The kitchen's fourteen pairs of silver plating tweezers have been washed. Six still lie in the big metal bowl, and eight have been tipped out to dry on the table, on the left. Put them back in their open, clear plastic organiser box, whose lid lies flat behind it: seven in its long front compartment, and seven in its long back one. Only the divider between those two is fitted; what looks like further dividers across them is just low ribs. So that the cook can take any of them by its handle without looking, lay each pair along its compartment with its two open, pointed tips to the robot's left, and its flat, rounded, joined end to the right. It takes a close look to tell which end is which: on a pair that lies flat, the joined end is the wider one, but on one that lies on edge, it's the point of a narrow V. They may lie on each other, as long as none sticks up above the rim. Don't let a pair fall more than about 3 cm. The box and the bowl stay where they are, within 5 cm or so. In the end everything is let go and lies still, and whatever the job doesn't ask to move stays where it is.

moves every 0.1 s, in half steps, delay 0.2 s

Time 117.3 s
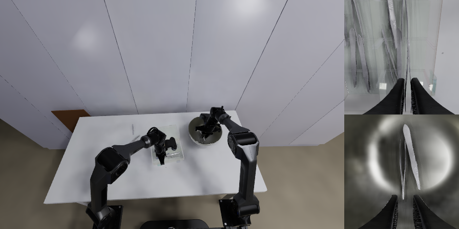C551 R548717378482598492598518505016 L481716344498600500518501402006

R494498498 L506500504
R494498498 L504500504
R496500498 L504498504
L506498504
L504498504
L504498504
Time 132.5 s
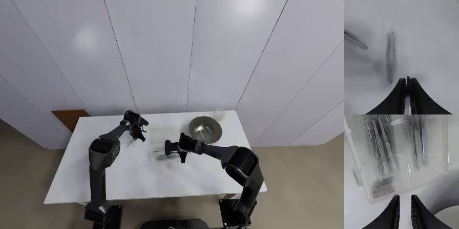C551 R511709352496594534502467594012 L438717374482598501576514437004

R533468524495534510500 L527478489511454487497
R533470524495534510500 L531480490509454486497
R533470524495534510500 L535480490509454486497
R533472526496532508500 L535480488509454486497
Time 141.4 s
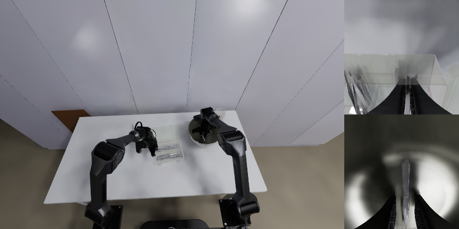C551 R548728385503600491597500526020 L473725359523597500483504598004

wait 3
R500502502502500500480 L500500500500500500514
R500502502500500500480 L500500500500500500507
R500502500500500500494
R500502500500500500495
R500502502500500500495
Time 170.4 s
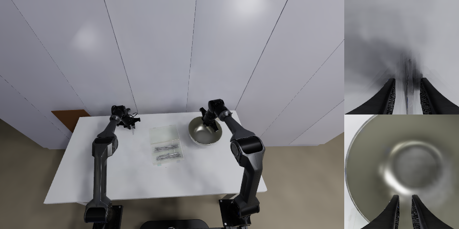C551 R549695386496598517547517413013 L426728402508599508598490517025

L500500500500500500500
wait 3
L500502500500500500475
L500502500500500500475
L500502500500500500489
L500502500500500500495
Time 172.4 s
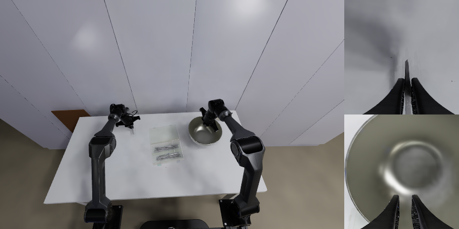C551 R549695386496598517547517413013 L429720397509599507594489532006

L550472457494466494495
L540476464496472494495
L546476462496470494495
L551476455494466494495
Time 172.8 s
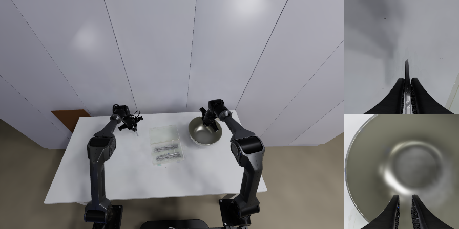C551 R549695386496598517547517413013 L436717389510599503587490549006

L542480464494472494495
L548480461494470494495
L553478453494466494495
L542482462496472496495
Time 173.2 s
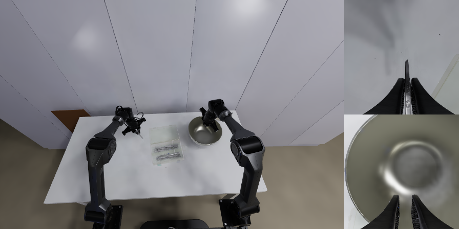C551 R549695386496598517547517413013 L442715382511599500578491562006

L548482461494470496495
L553482453494468496495
L542484462494472496495
L546486458494472496495
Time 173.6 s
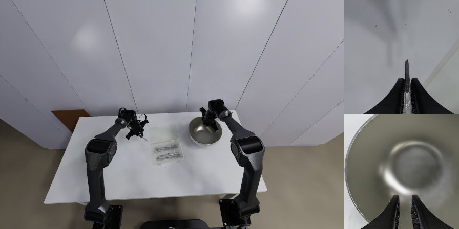C551 R549695386496598517547517413013 L449713375512599497567494574006

L553486451494468496495
L542488460496474496495
L548488457496472496495
L553488451494470496495
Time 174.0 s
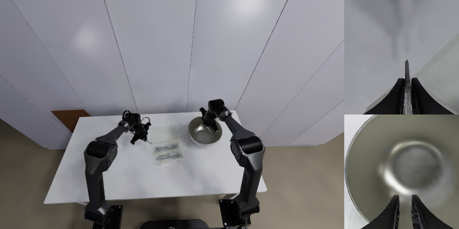C551 R549695386496598517547517413013 L456712367513599495555497583006

L542490460496474496495
L546492456494474496495
L553492449494470498495
L542492460494476498495
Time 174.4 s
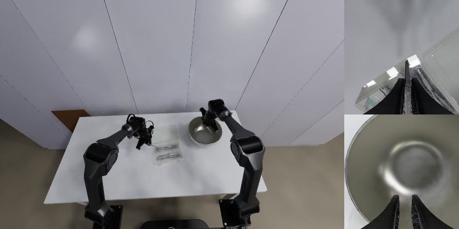C551 R549695386496598517547517413013 L463711360514599493543500590006

L544494458494474498495
L542496458494476498495
L540498458494476498495
L538500462494476498495
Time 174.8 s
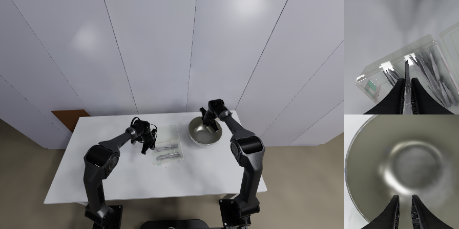C551 R549695386496598517547517413013 L470711353514599491532504595006

L534502468496474500495
L529500474496476500495
L523500477496478500495
L515498487498486498495
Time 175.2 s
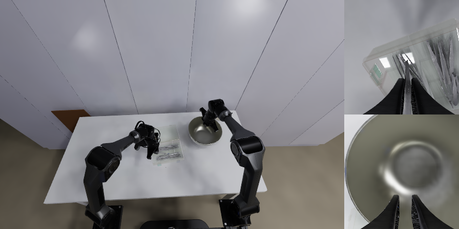C551 R549695386496598517547517413013 L475712347515598489519508598006

L513500489498486498495
L513502489498486500495
L515502487496482500495
L513504487496484500495
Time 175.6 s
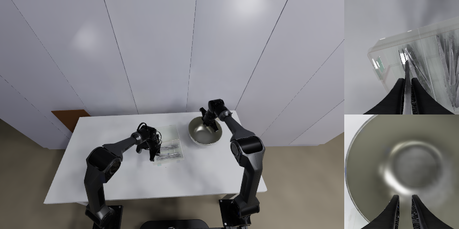C551 R549695386496598517547517413013 L478713345515598489511510599006

L509506490496486500495
L509510490496488500495
L506508492498490500495
L506508494498494500495
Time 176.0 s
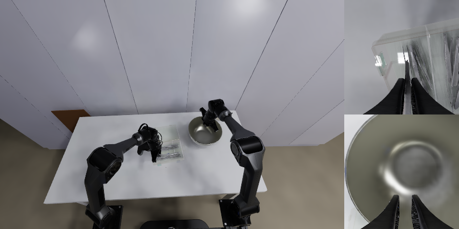C551 R549695386496598517547517413013 L479713343515598489504511599006

L504506494
L502504494
L504502494
L504502494
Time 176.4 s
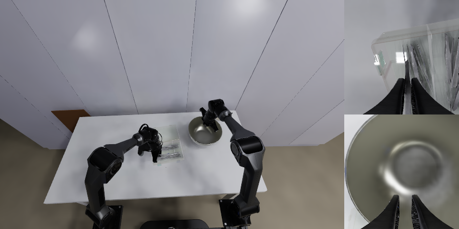C551 R549695386496598517547517413013 L479714344515598489501511599006

L504502494
L502502494
L502502494
L502502496
L502502496
L502502496
L502502496
L502502496
L502502496
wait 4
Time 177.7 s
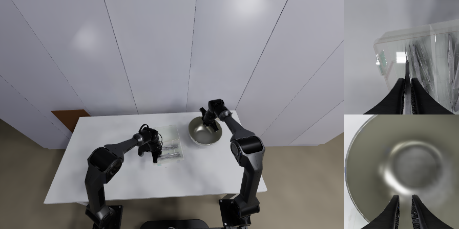C551 R549695386496598517547517413013 L479714343515598489501511599006

hold
L500506500
L500512498
L500516498500498500495
L500514498
L500514498
L500516498
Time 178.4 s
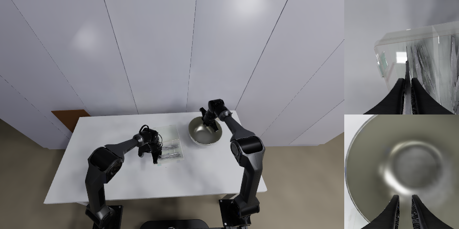C551 R549695386496598517547517413013 L480715342516598489500511599006

L500516498
L500516498
L500518498500498500495
L498516498
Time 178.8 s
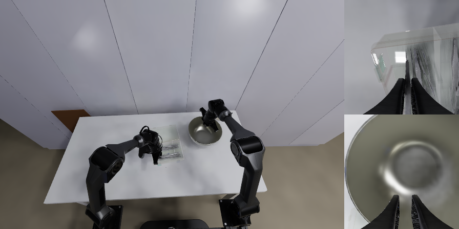C551 R549695386496598517547517413013 L480718342516598489499511599006

L498518498
L500518500
L500516500
L500516498498498500495
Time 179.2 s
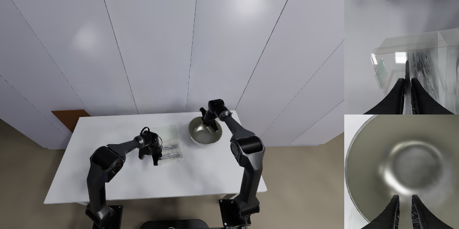C551 R549695386496598517547517413013 L479720342516598489498511599006

L500518498
L500516498
L500512500
L500506500
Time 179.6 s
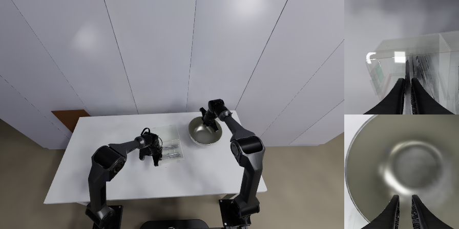C551 R549695386496598517547517413013 L480723342516598489497511599006

hold
hold
hold
L498502500500502500514
L498502500500502500508
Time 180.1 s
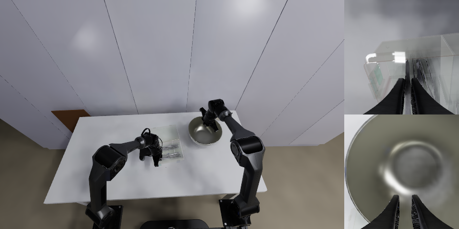C551 R549695386496598517547517413013 L480724342516598489497512599006

hold
hold
hold
hold
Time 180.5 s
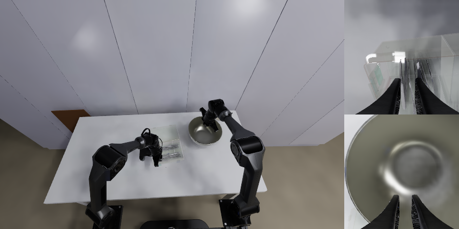C551 R549695386496598517547517413013 L480724342516598489497512599014

hold
L500490502
L502478502
L502460504500502500500
L502442506
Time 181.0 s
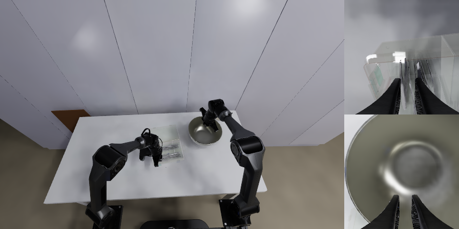C551 R549695386496598517547517413013 L480724341516598489498512599014

L489424517510516499500
L477416525516526499500
L452414537522534501500
L431412548526534503500
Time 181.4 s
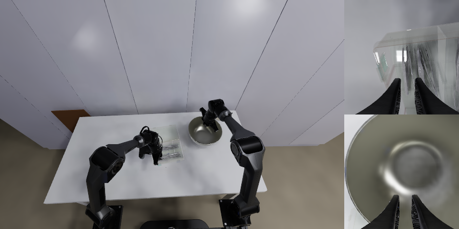C551 R549695386496598517547517413013 L480716342517598489501511599014

L417416556526530507500
L411420559526530509500
L415432558521526511500
L419442552517524513500
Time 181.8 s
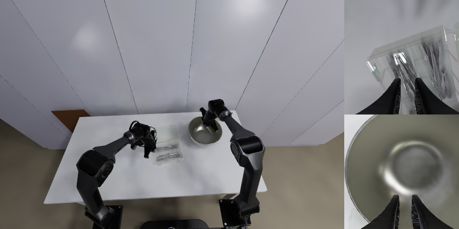C551 R549695386496598517547517413013 L470704349515599498518499598014

L430450544515518513500
L438460539511520513500
L446468533509520513500
L454474528507518512500
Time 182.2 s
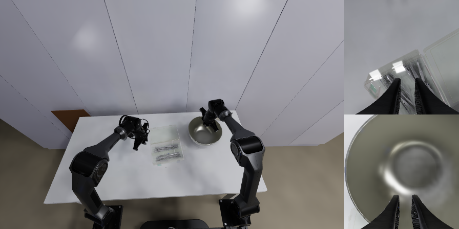C551 R549695386496598517547517413013 L458697357511599505530492595014

L463480524505516512500
L473486517503510510500
L477494515500510508500
L477498513500510508500
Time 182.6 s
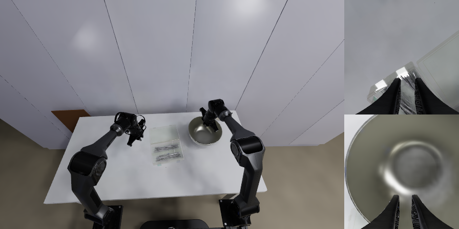C551 R549695386496598517547517413013 L452694361507600507539491591014

L477500513499512510500
L477500513499512510500
L481496511500508508500
L483498509498508508500
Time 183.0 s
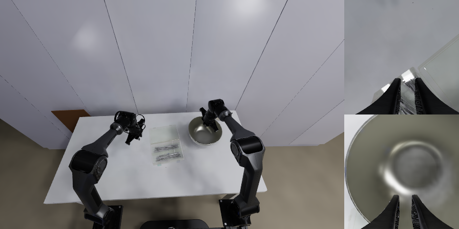C551 R549695386496598517547517413013 L450695363504600506545493589014

L488502507498508508500
L490500507500508506500
L490496505500504506500
L492492506
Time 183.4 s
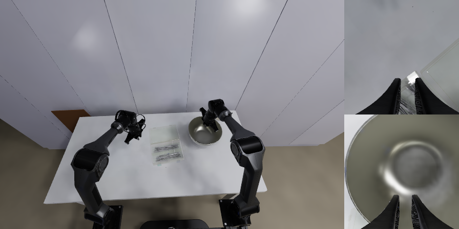C551 R549695386496598517547517413013 L448697363502600504549496587014

L492492506
L492492506
L492492506
L492490506
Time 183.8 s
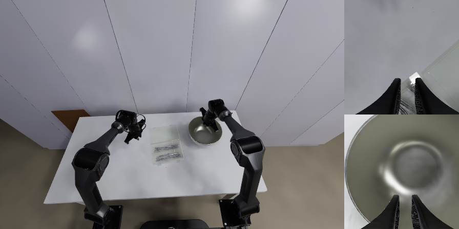C551 R549695386496598517547517413013 L448697364501600503550497587014

L492490506
L492492504
L492492504
L492492506
L492492504
L492492504
L492492504
L492492504
L492492504
L494492504
L496494504
L498496502
hold
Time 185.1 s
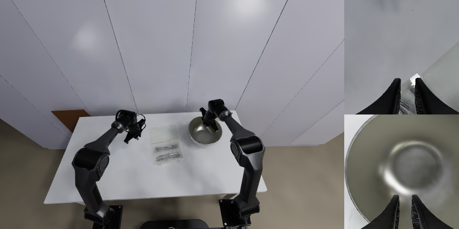C551 R549695386496598517547517413013 L447697364500600503550497586014

hold
hold
hold
hold
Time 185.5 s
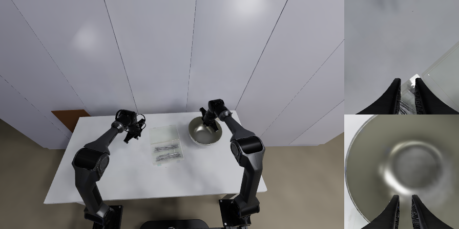C551 R549695386496598517547517413013 L447696364500600504550497586014

hold
hold
hold
hold
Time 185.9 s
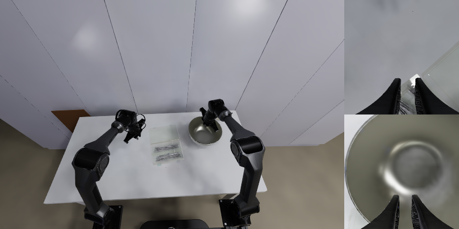C551 R549695386496598517547517413013 L447696364500600504550497586014

hold
hold
hold
hold
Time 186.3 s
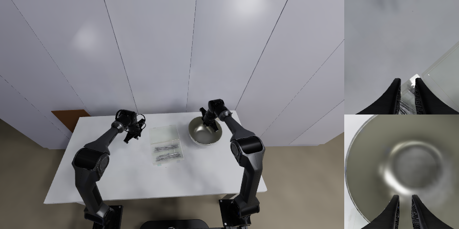C551 R549695386496598517547517413013 L447696364500600504550497586014

done
